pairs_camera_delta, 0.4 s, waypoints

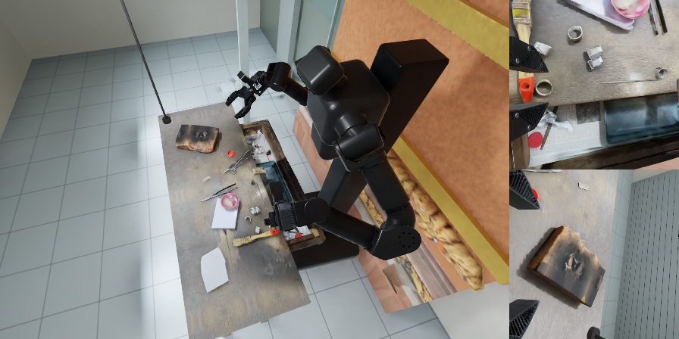R -134 -294 1327, -72 65 24, -47 -72 51, 103. L 81 217 1065, -9 28 96, 98 -17 14, 38. Camera 1074, 0 -58 -82

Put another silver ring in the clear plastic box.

L: position x=+5 y=+13 z=+0 rotation rx=+0.4 ry=+0.3 rz=-1.5 grip=+1
